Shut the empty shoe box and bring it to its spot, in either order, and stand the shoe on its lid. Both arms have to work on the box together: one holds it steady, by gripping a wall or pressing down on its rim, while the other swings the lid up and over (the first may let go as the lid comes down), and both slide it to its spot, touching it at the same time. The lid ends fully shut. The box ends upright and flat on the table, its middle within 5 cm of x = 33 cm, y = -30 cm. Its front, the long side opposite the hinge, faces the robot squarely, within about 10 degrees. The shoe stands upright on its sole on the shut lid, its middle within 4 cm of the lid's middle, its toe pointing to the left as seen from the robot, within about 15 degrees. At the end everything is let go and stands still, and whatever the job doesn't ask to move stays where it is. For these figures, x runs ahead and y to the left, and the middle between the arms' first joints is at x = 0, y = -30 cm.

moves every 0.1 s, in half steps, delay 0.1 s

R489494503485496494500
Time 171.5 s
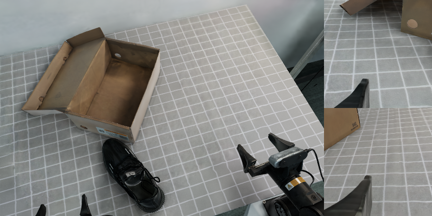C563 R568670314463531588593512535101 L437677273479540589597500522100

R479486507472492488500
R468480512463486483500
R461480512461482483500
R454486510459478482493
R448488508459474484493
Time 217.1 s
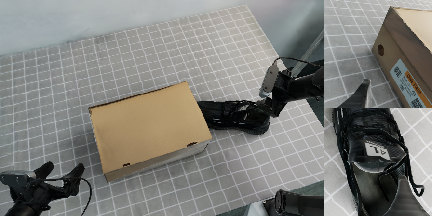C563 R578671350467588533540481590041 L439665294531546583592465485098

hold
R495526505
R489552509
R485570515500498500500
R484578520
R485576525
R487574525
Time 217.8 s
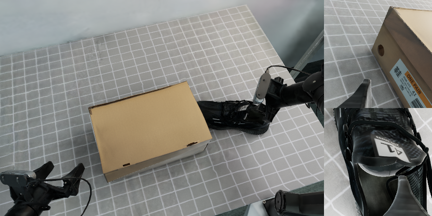C563 R576683351466589531538483591041 L439665294531546583592465485098

R489554524
R493538519
R494522513
R497516510
R498512508501502498460
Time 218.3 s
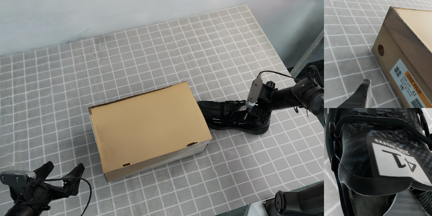C563 R575690353466588532538482591041 L439665294531546583592465485098

R498510506501502498460
R498508506500502500473
R499508504500502500493
R498508501498502499495
R498508501498502499495
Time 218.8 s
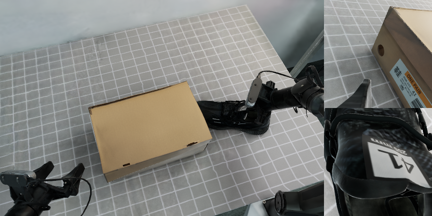C563 R575690353466588533539481590006 L439665294531546583592465485098

R498508501500502500495
R517484507
R538458511
R540416522501500504495
R535378531501500511495
R508354529504498514495
R491344524506496514495
R457356513507492510495
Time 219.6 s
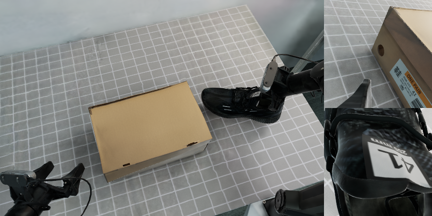C563 R581672360462586533538482591006 L439665294531546583592465485098

R430368503507490506495
R443410496505492504495
R464444494
R489468495
R497474497
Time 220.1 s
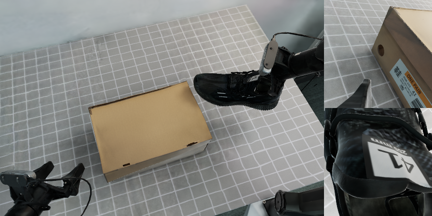C563 R572658360458585532534482592006 L439665294531546583592465485098

R498474499
R496474499
R498478499
R498486499
R500492500
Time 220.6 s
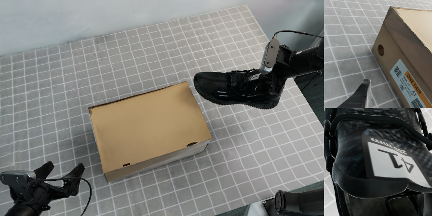C563 R572656360458584533534480592006 L439665294531546583592465485098

hold
hold
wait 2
R472492496501498498495
R443486490499494496495
R419480485500490494495
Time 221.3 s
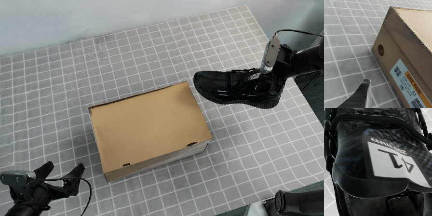C563 R570655360458585533534480592006 L439665294531546583592465485098

R439486489499492496495
R441492487500492494495
R435496486502492492495
R422496482502490492495
R443494490504494495495
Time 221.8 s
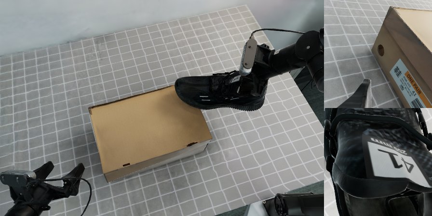C563 R554652355459587528525482595006 L439665294531546583592465485098

R444494492505494495495
R436494490508492494495
R423494486508490494495
R442494492507492496495
R442494492507492498495
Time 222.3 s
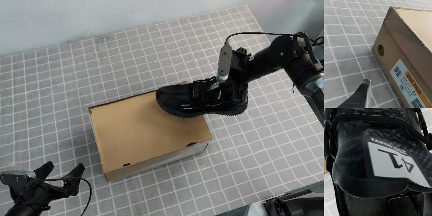C563 R540651350459588525518481597006 L439665294531546583592465485098

R434496492507492498495
R420498490507488498495
R437500495504492499495
R437504497502490499495
R430506497503490497495
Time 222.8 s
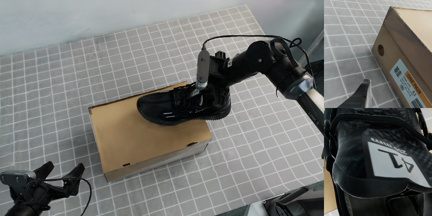C563 R527650346458588523511480597006 L439665294531546583592465485098

R417508493501486496495
R437508495501490498495
R437510495501488498495
R430514490499486498495
R434514492499486498495
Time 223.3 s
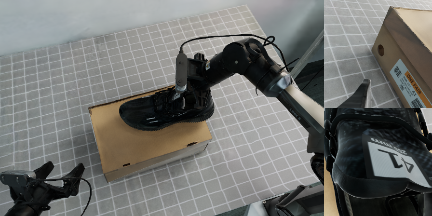C563 R513650344457588518502481598006 L439665294531546583592465485098

R431516487499484498495
R433518487501484498495
R438518491502484499495
R444520492502486499495
R465524498502490499495
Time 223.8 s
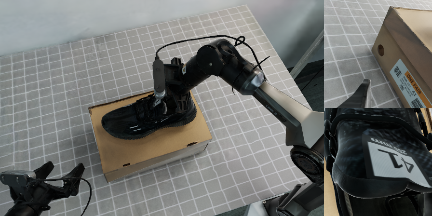C563 R501653341455589512492483598006 L439665294531546583592465485098

R481530501502494499495
R489528503
R490526506
R490520506
R490514506
